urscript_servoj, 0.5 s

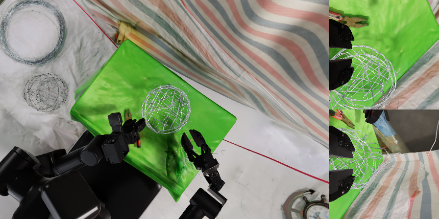R joints 3 -28 -6 -102 -16 21 66, 443 -183 168, 40 87 -30, 88 -45 -15, 22. L joints 10 1 -34 -130 62 19 88, 353 34 140, 54 7 -84, 61 -72 33, 20. Camera 420 -76 1493, 4 3 -100, 60 -80 0
servoj([0.0450, -0.4846, -0.1088, -1.7854, -0.2851, 0.3651, 1.1573]) # right
rq_move(188) # right
servoj([0.1675, 0.0260, -0.5949, -2.2645, 1.0808, 0.3367, 1.5446]) # left
rq_move(192) # left

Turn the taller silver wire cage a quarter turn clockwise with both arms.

servoj([-0.0739, -0.4678, -0.0210, -1.6125, -0.2764, 0.2513, 1.2505]) # right
rq_move(192) # right
servoj([0.0974, 0.0099, -0.6643, -2.1247, 1.1046, 0.1165, 1.5700]) # left
rq_move(193) # left
